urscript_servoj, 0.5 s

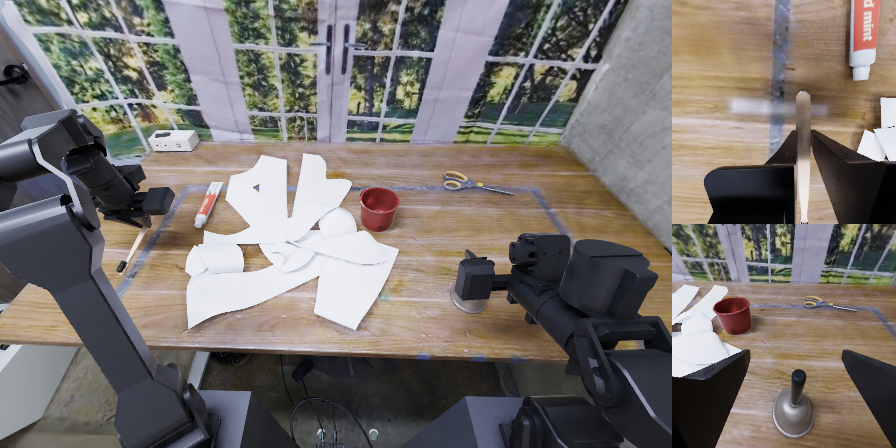R joints 3 24 17 -16 -1 0, 251 -234 150, 92 6 -39, 7 -100 -1, 86. L joints 33 125 111 -71 4 28, 380 479 81, 11 -1 -99, 8 -100 2, 10. Camera -52 28 541, 69 2 -72, 2 -100 -1
servoj([0.0565, 0.4197, 0.2977, -0.2725, -0.0154, 0.0008]) # right
rq_move(0) # right
servoj([0.5704, 2.1835, 1.9297, -1.2314, 0.0674, 0.4894]) # left
rq_move(225) # left

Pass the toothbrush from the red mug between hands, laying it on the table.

servoj([0.0583, 0.4197, 0.2972, -0.2723, -0.0154, 0.0002]) # right
rq_move(1) # right
servoj([0.5835, 2.2643, 1.8274, -1.0716, 0.0527, 0.4977]) # left
rq_move(255) # left
